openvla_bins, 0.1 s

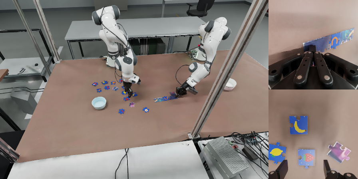R -57 42 1317, -2 72 69, 44 63 -64, 70. L 377 59 1363, -56 66 50, -82 -34 -47, 0. Camera 987, 0 -73 -68

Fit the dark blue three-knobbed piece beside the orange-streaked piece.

120 124 135 128 121 123 205 128 128 128 128 128 128 0
